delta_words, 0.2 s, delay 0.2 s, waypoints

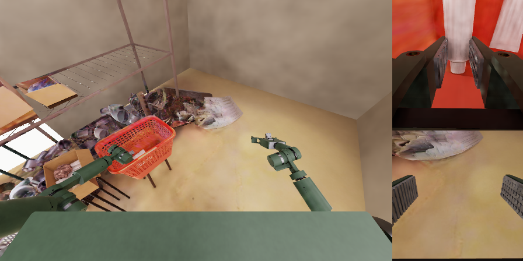R 421 719 568, 1 65 76, 100 0 -1, 85. L -510 927 525, -15 93 34, 66 36 -66, 22. Base. Camera 1321, -1 75 66, 100 1 0

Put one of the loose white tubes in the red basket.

R up 1 L down 28 away 2 open 13 B499500500
